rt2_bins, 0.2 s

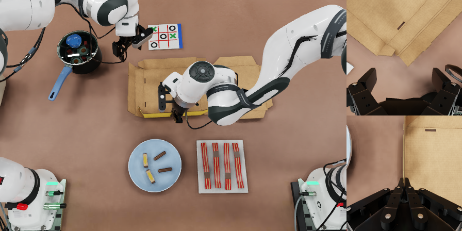R 288 27 31, 2 24 -97, 100 5 4, 4. L 513 198 115, -14 9 -99, -71 68 16, 86. Camera -108 16 1032, 36 1 -93, 0 -100 -1

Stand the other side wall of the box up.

0 128 128 128 128 128 128 255 127 127 124 129 128 126 4
